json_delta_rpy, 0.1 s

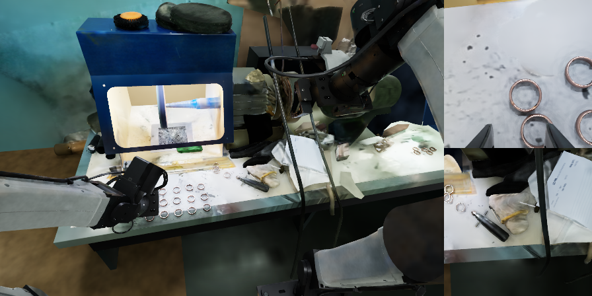R 277 -288 323, 48 2 -88, 1 -100 -1, 98. L 283 122 32, 60 2 -80, -1 -100 -3, 32. Camera -84 -3 569, 72 -17 -68, -16 -98 8

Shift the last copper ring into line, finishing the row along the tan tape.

{}
